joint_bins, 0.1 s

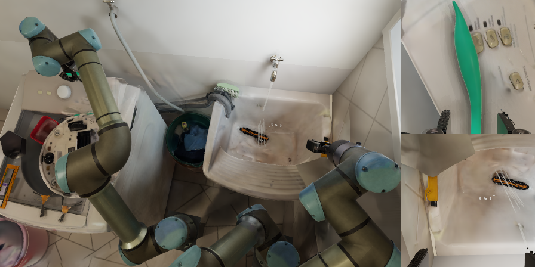R joints 45 -127 111 -96 -70 -41, 378 -272 613, 49 1 -87, 0 100 1, 88. L joints 124 -51 36 -79 -92 -30, 564 740 523, 5 0 -100, -90 42 -5, 46. Camera 72 6 1391, 33 16 -93, 20 -97 -10

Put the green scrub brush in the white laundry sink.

128 128 128 128 128 128 255 128 128 129 127 128 128 134
